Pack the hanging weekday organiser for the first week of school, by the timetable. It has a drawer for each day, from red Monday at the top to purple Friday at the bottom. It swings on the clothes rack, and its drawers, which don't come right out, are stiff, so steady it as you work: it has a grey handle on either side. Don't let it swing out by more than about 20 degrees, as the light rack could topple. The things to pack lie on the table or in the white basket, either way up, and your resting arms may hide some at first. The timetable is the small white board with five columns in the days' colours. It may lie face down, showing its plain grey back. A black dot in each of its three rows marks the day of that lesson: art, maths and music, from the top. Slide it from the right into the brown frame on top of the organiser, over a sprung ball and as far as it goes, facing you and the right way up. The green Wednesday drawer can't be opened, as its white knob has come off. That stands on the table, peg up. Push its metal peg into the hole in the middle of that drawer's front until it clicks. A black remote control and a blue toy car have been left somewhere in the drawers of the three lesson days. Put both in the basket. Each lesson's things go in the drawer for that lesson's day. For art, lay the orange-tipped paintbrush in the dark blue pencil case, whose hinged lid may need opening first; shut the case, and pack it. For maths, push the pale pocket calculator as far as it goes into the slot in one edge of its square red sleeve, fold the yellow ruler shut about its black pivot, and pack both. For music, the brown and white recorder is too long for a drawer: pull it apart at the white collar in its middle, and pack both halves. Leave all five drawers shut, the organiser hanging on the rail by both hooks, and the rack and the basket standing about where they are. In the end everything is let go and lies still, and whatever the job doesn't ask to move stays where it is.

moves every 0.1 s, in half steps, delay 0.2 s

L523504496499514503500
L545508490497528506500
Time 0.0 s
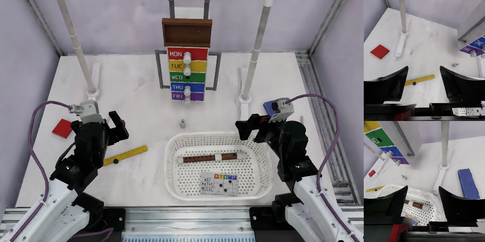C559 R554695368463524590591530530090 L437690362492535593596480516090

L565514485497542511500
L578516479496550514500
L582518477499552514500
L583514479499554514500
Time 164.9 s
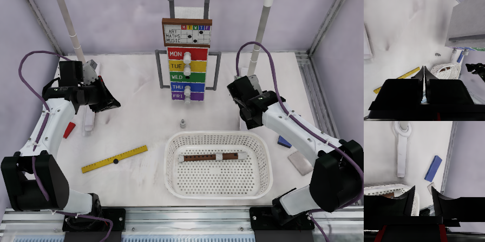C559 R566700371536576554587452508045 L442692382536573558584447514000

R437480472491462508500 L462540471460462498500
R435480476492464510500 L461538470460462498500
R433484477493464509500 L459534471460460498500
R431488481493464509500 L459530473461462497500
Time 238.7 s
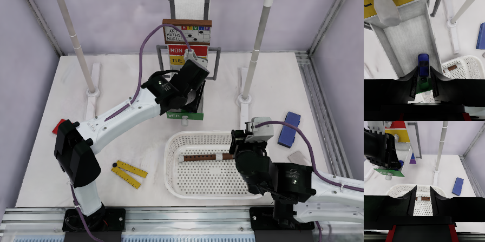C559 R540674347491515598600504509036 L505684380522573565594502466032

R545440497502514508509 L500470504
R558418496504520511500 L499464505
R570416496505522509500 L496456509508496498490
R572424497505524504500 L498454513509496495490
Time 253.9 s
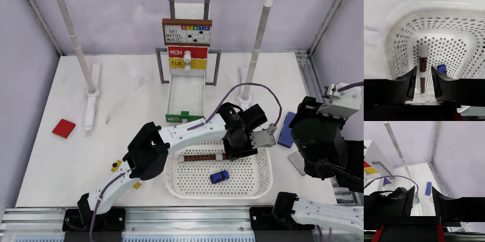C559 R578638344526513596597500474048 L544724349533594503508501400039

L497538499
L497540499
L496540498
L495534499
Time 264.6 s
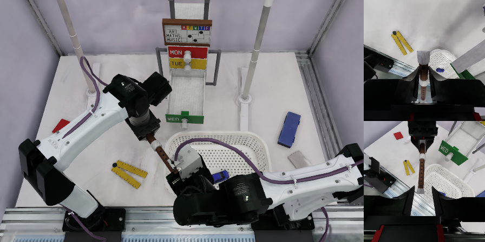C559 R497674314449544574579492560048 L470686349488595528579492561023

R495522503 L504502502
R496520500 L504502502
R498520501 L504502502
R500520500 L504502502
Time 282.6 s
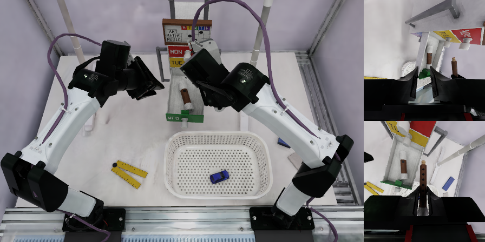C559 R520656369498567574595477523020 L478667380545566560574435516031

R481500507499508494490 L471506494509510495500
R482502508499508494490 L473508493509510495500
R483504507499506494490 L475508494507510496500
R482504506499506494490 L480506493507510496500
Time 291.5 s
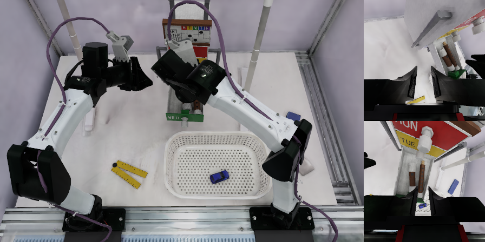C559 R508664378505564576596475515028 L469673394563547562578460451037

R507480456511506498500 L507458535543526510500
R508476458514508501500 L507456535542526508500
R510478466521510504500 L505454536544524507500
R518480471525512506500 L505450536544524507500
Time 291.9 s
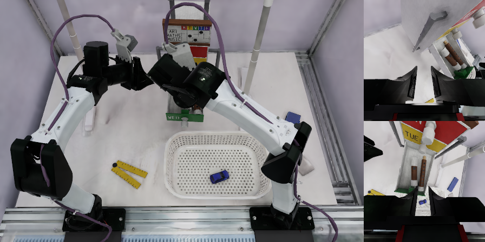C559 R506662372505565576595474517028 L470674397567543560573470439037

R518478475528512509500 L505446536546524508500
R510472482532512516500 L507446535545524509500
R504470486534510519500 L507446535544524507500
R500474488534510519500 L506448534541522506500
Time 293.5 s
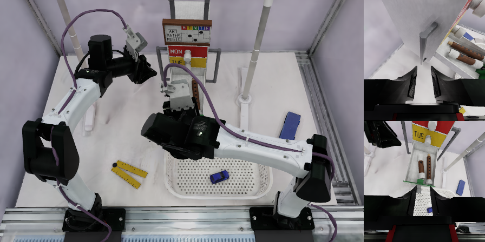C559 R501667358501536593598482507036 L473674408577533554557501418037

R509484492525510518500 L515458514518506499500
R512484493524510516500 L513458513517506497500
R512484493521510516500 L512458512515504498500
R512484493521510516500 L512458512515504498500
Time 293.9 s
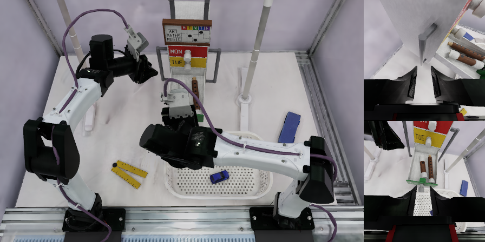C559 R500669356500529596599486504036 L474674408578532554557501418037

R513488495520510514500 L512458512515504498500
R515494494520510514500 L511462510515504498500
R515494494520510514500 L508476505511504498500
R515492494520510514500 L504492500
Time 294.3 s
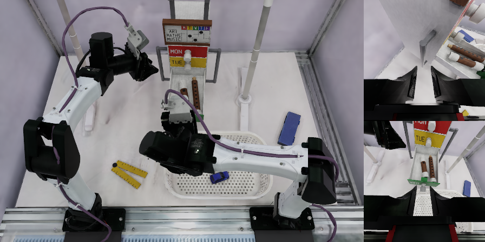C559 R499670355501524597599489502036 L475671410578530555556505417037

R515490494520510514500
R515490494520510514500
R518492499519510512500
R521494504515510510500
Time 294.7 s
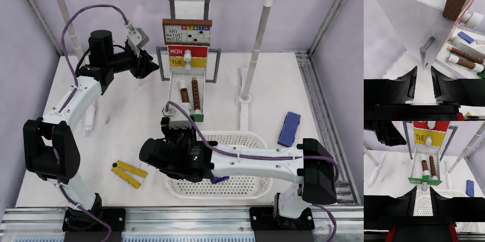C559 R498673354501519598600492500036 L476668410579527555555507417037

R521488504514510508500
R521488504511508507500
R522492506510508506500
R524498505509508504500
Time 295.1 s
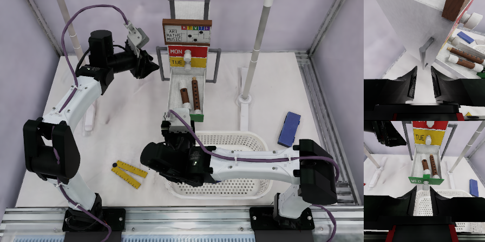C559 R497675354502515599600496499036 L476668410579527555555507417037

R524498505509508504500
R524498505509508504500
R524500505508508502500
R524494505508508502500
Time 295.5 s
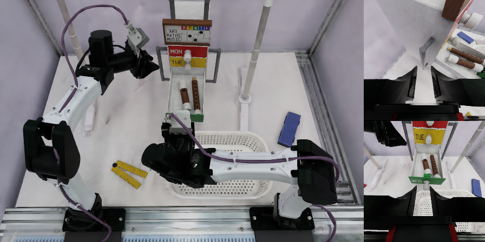C559 R497676354502514599600498498036 L476668410579527555555507417037

R523488503508508502500
R525488504507508500500
R525490504506508499500
R525490504506508499500
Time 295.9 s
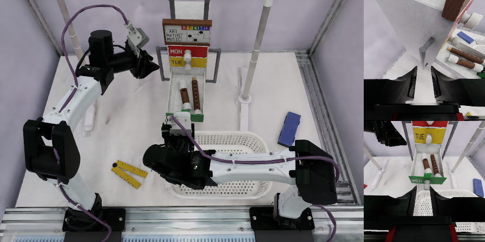C559 R497678355502512599600499498036 L476668410579527555555507417037

R523490503504506500500
R517488502503504501500
R510490501
R503498501
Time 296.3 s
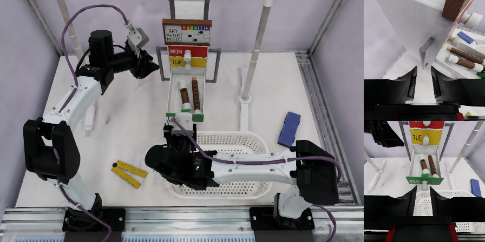C559 R499677355504510599600498496036 L476668410579527555555507417037

R500504500
R497508499
R497508499
R497508499
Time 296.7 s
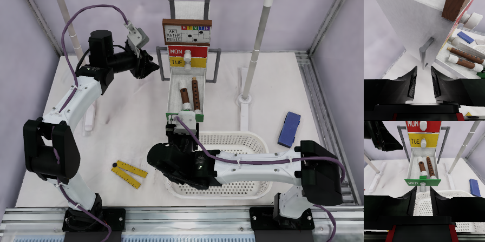C559 R500675355505509599600500495036 L476668410579527555555507417037

R497506499
R497506499
R497506499
R497506499
R497506499
R496520509502500499500 L509506511
R496530516 L518510519
R496536521503498498500 L522512526502500499500
R488524519 L520508530
R484514516503496505500 L512492532509496499500
R483512515 L508478530511494498500
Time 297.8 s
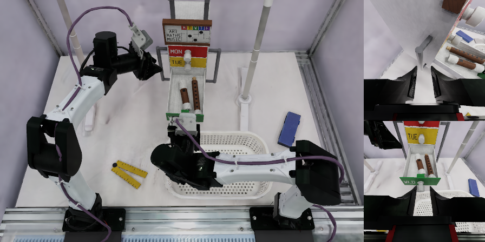C559 R502680357507508599600497493036 L479672410580529552553505415037

R483514515499494503500 L507474528511494498500
R485516514 L509476527508494498500
R485518514 L509480527506494499500
R486520515 L510484529506494499500
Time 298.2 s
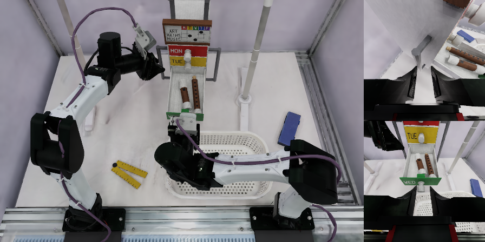C559 R502681359507507599600498493036 L480673412580529552553506415037

R487518513 L508482525506496499500
R486514508 L503482521506496499500
R486508504 L500480519505496497500
R485504502 L498480517505494497500
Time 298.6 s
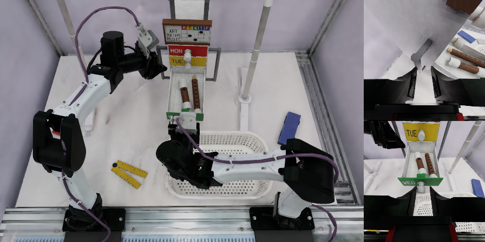C559 R502684361507508599600498493036 L482674413580529553553507416037

R485504502 L498480517505494497500
R488504503 L498480517506496499500
R491504501 L498482517506496499500
R496500500 L498486513
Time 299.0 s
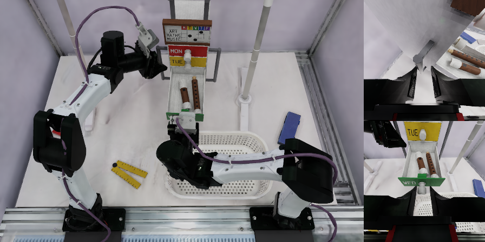C559 R501684361506508600600498494036 L482673414580528553554507416037

L499496505
hold
hold
L500504500
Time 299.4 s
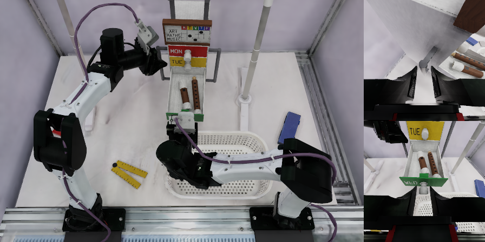C559 R500684361504508600600499496036 L482671416579526555555509417037

hold
hold
hold
hold
L499502498500500500463
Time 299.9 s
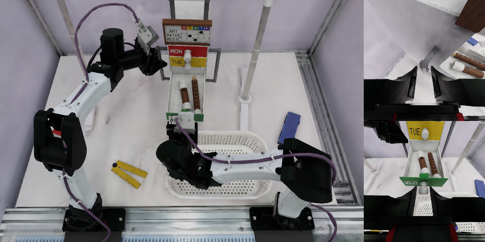C559 R500685361504508600600499496036 L482671416579527555555509417037

L499502498500500500463
L499502498500500500475
L499502498500500500488
L499502498500500500488
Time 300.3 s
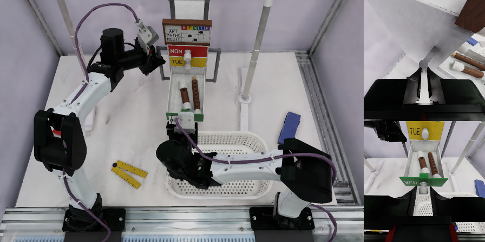C559 R500685361504508600600499496036 L482671416579527555555508417012

L499502498500500500488
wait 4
R501492530 L506502490497504499490
R500486558 L509500481494508497490
R499486557 L509502481494508497490
R491480568499496503500 L510502478492508498490
R491468584500498507500 L512502470488510495490
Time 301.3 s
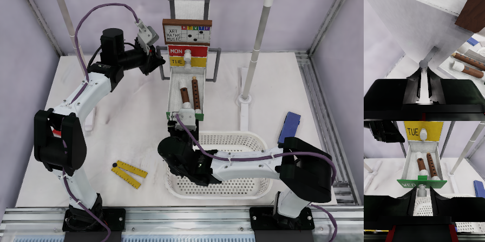C559 R501685364505509599600497495036 L482671416578526556556509418013

R490462578501498509500 L515504466486512496490
R492458588502500511500 L514504461484512496490
R492458593502498511500 L515504459482512497490
R491460580502498511500 L515504459482512497490
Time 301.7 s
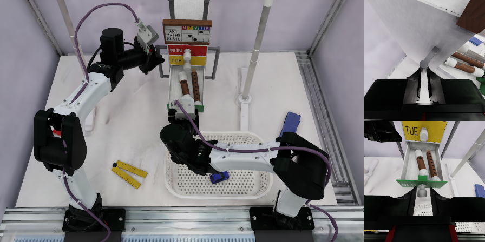C559 R501685373505511599600495496036 L481671417577526558557511419013

R492458588502498511500 L515504454481512495490
R494460592502498511500 L514504452479512496490
R493462578503498510500 L514504452479512496490
R495462586503498510500 L514504450479512496490
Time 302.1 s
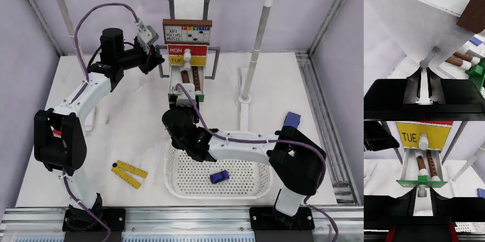C559 R502684383505513599600495495036 L481671417577526558557511419013

R498464587503500510500 L513504448476512495490
R500464586503500510500 L514504445476512495490
R501466581503500510500 L513502444476512495490
R503468568505500509500 L513504444475512496490
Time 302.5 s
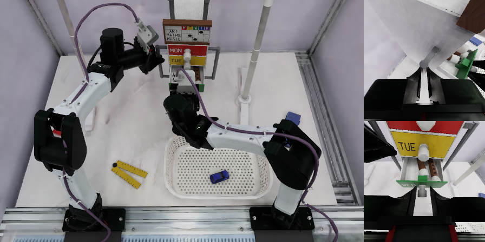C559 R502682393506515599600495495036 L481671417577526558557511419013

R505470564504500507500 L514504441475512496490
R505472553504502507500 L514504441475512496490
R504474542504502507500 L514504441475512496490
R504476530506502506500 L514504441475512496490
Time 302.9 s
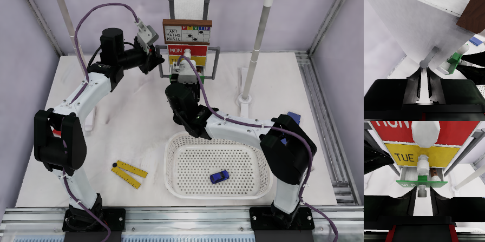C559 R502681400505516599600496495036 L481671417577526558557511419013

R504476526506502506500 L513502444475512496490
R504476526507502508500 L512504446476512495490
R505476527507502508500 L512504453479510496490
R502478496507502508500 L506504471486506496490
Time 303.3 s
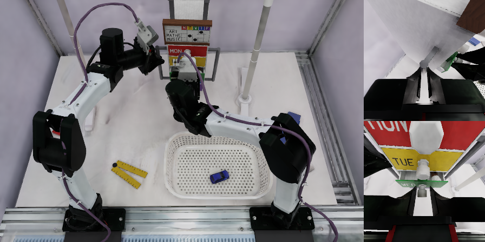C559 R502681401505517598600496496036 L481670415577528557557509418013

R500482461507502508500 L497504488493502500490
R494482427506502506500 L498504497
R490482404504500507500 L498504501
R494476415504500507500 L496504509
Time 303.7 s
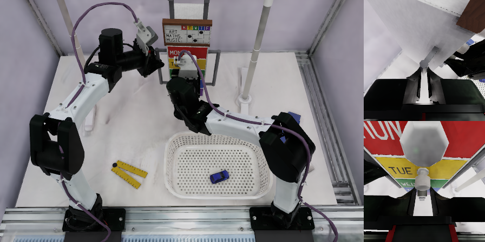C559 R502680402505516599600497495036 L481670411578531554556503417013

R496456430502500508500 L492504521509498504490
R503448450 L492506530512496505490
R505448458 L490506531514496504490
R503444461499500503500 L492506530514496504490
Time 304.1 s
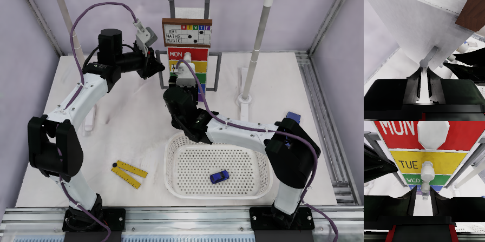C559 R501678394504514599600498496036 L482670408580532551554497416013

R498442462 L492506530512496505490
R499446466 L493504527512496505490
R499450470 L493504520509496504490
R499454475 L494502513505496504490
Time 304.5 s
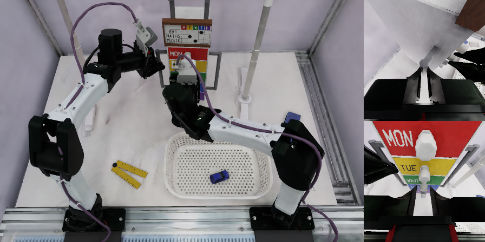C559 R502674393506515599600497495036 L482670409580531551554499416013

R500456477 L494502506
R501454478502500503500 L495502503
R500456477 L497502502
R499462475 L497502502
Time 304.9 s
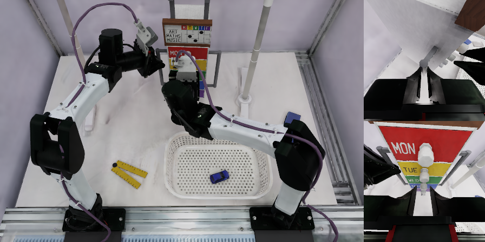C559 R501671393506516599600497495036 L482671411579530553555502416013

R501470474 L497502502
R501476474 L497502502
R501474474 L497502502
R501474474 L497502502
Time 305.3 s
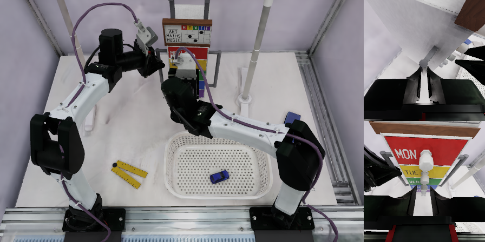C559 R501669394506516599600497495036 L482671411579530553555502416013

R503474477
R500478481
R497490488
R497502495
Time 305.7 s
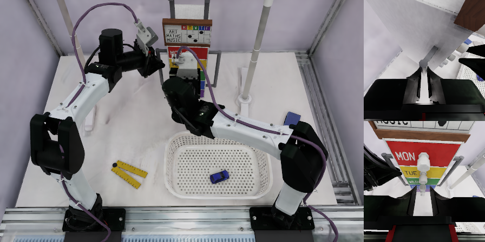C559 R502666392505515599600497495036 L482671411579530553555503416013

R498510501
R498510501
R497508502
R497508502
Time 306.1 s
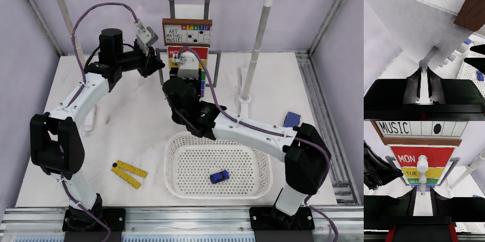C559 R502665391505514599600499495036 L482671411579530553555503416013

R497508502
R497508502
R497508502
R498508501
R498508501
R497506515
R498506524
R498506532
R496500533
R498494532
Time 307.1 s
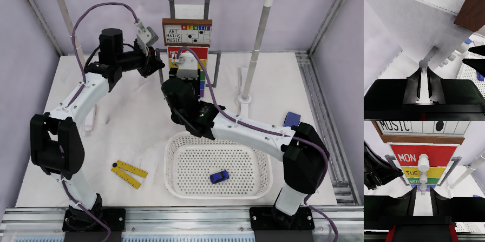C559 R502666391506515599600498494036 L482671411579531553555503416013

R494492529502494503500
R493492527501492502500
R493492527501492502500
R492492526503494501500
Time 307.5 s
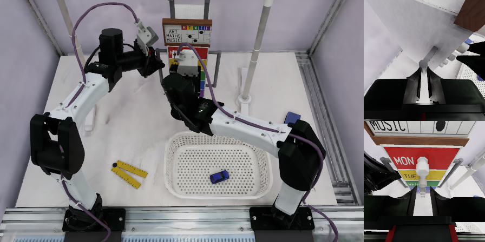C559 R502666395507515599600498493036 L482671411579531553555503416013

R491490519503494501500
R492492514503494501500
R493490511503494501500
R493488511503494501500
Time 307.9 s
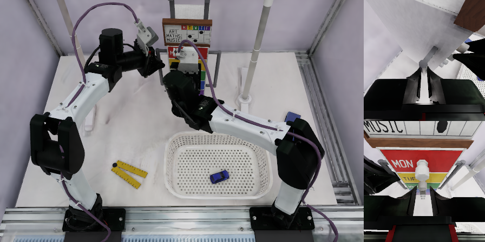C559 R502667397507515599600499493036 L482671411579531553555503416013

R494490510503494501500
R494490510
R494490510
R495492508
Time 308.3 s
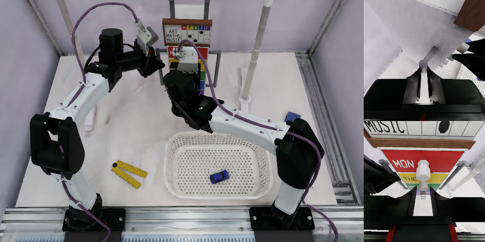C559 R502667397506515599600499494036 L482671411579531553555503416013

R495496503
hold
hold
R502504499
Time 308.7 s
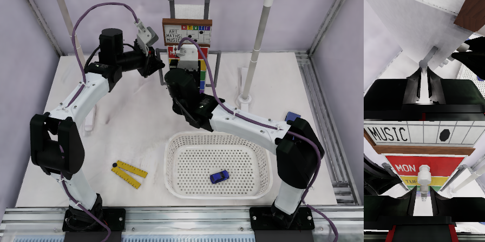C559 R501665398504514599600500496036 L482671411579531553555503416013

R502504499
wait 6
R502502499499502498464
R502502499499502498464
R502502499500500500476
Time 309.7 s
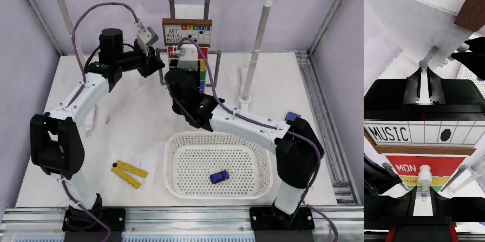C559 R501665399504514599600499496030 L482671411579531553555503416013

R495502499498498501479
R495502499498498501479
R495502499498498501479
R495502499
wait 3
R499502470 L496500505500498500490
